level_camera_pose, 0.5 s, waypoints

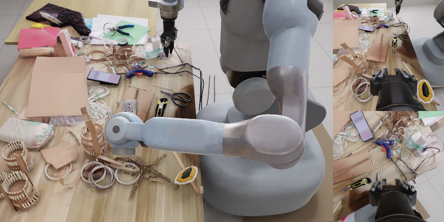R 7 812 1223, 0 100 -1, 52 1 86, 32. L -93 812 722, 4 78 62, 100 0 -7, 27. Camera 973, 0 69 72, 100 0 0
R502703556500600499552501586032 L477703431504578562600500493027

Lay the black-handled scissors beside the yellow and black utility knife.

done
